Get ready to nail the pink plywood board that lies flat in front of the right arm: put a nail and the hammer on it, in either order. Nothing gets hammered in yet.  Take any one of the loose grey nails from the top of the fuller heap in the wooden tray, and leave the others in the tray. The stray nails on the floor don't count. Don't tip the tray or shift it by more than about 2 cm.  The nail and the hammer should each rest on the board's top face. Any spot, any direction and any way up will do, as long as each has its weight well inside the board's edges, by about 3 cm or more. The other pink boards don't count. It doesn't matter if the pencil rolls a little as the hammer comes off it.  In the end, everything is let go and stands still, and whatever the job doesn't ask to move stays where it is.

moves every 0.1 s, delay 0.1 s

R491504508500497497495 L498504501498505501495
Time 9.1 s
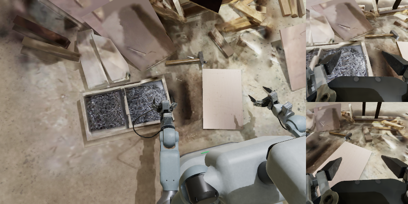C581 R653828323459558570587501550102e714737199 L517828314494558582600499508101e521772163

R482509515499494494495 L496507501496509503495
R476510522499492493490 L491509502495511505488
R474511524500491492492 L492510502494513505490
R477509522500492493495 L492510502495512504493e460489514
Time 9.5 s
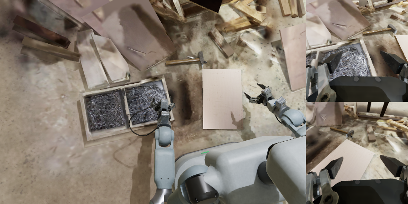C581 R646832328458563566582495557094e715742208 L516830315502562578600503495092e512770166

R476510521500492493492 L493510502495511504490e460488515
R475511523499491492493 L494512501494513505492
R476510522499492494495 L494510502495512504494
R476509523500492494492 L493510502495511504490
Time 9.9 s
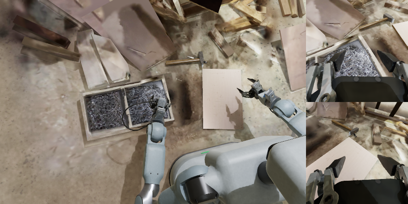C581 R637837337458568560574488567086e715750221 L513834315512568572597508477081e497765172

R475512522499491492493 L494512501494512505492
R476509521500492493494 L493510501494511505494e470485521
R476509523500492493491 L492510502495511504490e470484523
R475513522499491492493 L493511502494513504491
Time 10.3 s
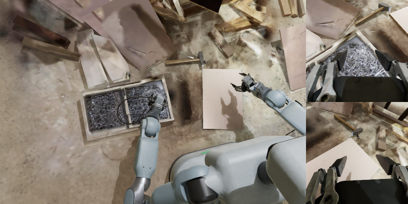C581 R629840344458572555565481574079e712756233 L511838315518574565592511463073e487761178

R476509522499492494495 L492511501495511504494
R476510522499492493492 L492510502495511504490
R475512523499491492493 L493512501494513505492
R476510522500492493495e484507539 L492509503495512505494
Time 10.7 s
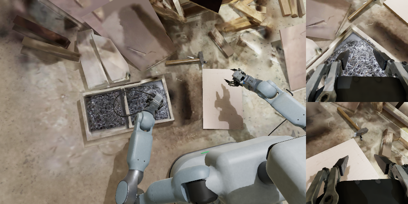C581 R619845352460578549553477581071e706763247 L510842315525579556584511446063e478757187

R478510522500493493492e483505539 L492509503495511504490
R477512522499492492492 L492511502494512504491
R477511521499492493494 L491510502495511504494
R478510522499492493492 L491510502495511504491
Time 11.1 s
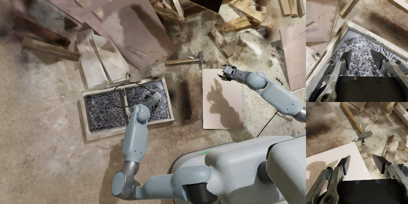C581 R608850361463583543539472588060e697766265 L507846316529585543570511430049e473755198

R477512523499492492493 L492511501494512505492
R478510522500493493495 L492509503495511504494
R478511522499492492492 L494509503495511503490
R478514523499491491493 L492511502494512504491
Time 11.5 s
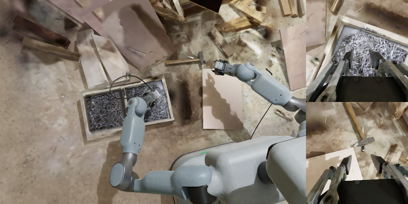C581 R599855369467587538525470592052e687767278 L504850316531590531557509418040e472754207

R478510523500492493495 L493510503495511504494
R481513522499493492494 L493509503495511504490
R482515522499493492495 L493510502495511504491
R481512521499493493500 L493509503496510504494
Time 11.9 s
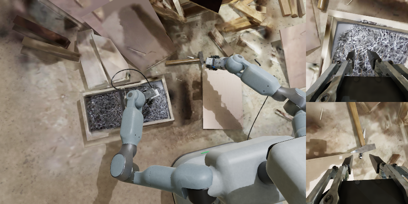C581 R591859376472590533513469594046e675766289 L502854316530593520544506410031e472754215

R492509513499496495500 L495506501497506502500
R496508511500497496500 L496505501497505502492
R495510510500497495500 L496505501497506502492
R492509509499497496500 L498504502498505502494
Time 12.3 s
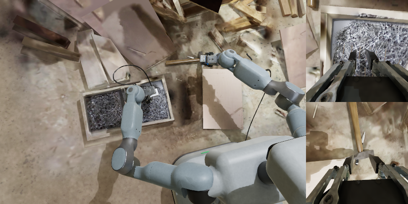C581 R584864382477592531502469595043e663764297 L500857317528595512532502405021e473754222

R494507508499497497500 L496504501498504502500
R499506508500498497500 L498503500498504501500
R499505506500498497500e486501502 L498503500498503501500
R496505504 L498503500499502501500
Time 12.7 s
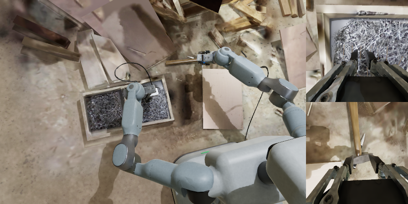C581 R581866385479593529497469595043e655762301 L499858317527596508526500403017e474755226

R495505504499499499500 L498503500499503501500
R498505505499498498500 L498502500499503501500
R499502506 L499501501
R501501503
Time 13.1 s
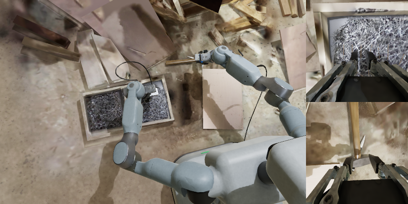C581 R579868386480594528494470595043e650762301 L499859317526596506523500403017e474755228

R502501500
hold
hold
L500504499499502500500
L500506499
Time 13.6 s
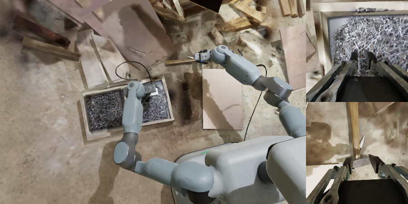C581 R579868387480594528493470595043e649762302 L499859317526596505522499402017e474755228

L499506499
L498506499500501500500
L499507500500502500500
L500506500
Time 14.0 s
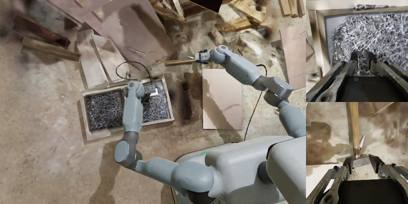C581 R579868387481594528493470595043e649762302 L499861317526596504520499402017e475755229

L500504501
L499504500
L499506500
L500500500
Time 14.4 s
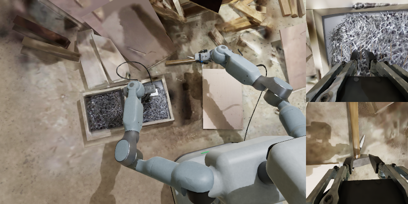C581 R579868387481594528493470595043e649762302 L499863317527596503519498402017e476756230

L500500500
hold
hold
L500503500500500500495
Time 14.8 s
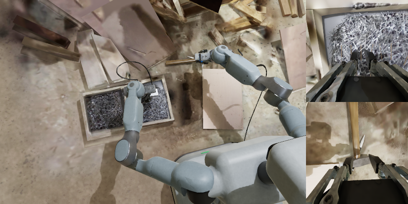C581 R579868387481594528493470595043e649762302 L499863317527596503519498402017e476756230

L500506500500500500495
L500505499500500500495
L500505499500500500495
L500504499500500500495
